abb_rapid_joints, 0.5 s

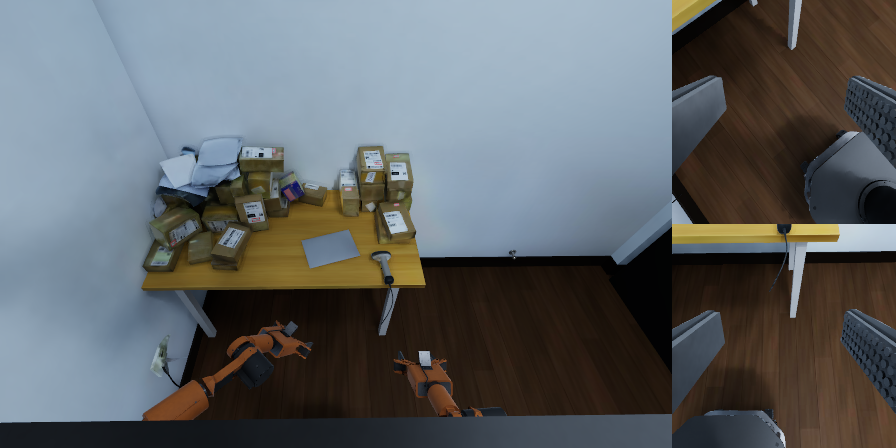R joints 84 -96 -90 -74 -9 26 4, 387 -230 247, 67 0 -74, 0 -100 0, 72. L joints -89 -96 130 -66 9 37 -5, 461 101 196, 41 -33 -85, -63 -77 -1, 73. Torso joints 360. Base. Camera 59 1 1181, 66 -1 -75, -1 -100 0
T_ROB_R: MoveAbsJ [83.7,-96.0,-90.1,-74.5,-9.5,26.0,4.2], vmax, fine, tool0;
T_ROB_R: g_MoveTo 72.4;
T_ROB_L: MoveAbsJ [-88.9,-95.9,130.1,-66.0,8.6,37.1,-4.8], vmax, fine, tool0;
T_ROB_L: g_MoveTo 72.6;
Set_torso [360.0];
Set_base [0.0,0.0,0.0];

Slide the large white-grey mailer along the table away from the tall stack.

T_ROB_R: MoveAbsJ [83.0,-96.1,-91.3,-73.5,-12.3,24.8,7.7], vmax, fine, tool0;
T_ROB_L: MoveAbsJ [-90.6,-95.8,133.6,-62.3,8.0,35.6,-6.7], vmax, fine, tool0;
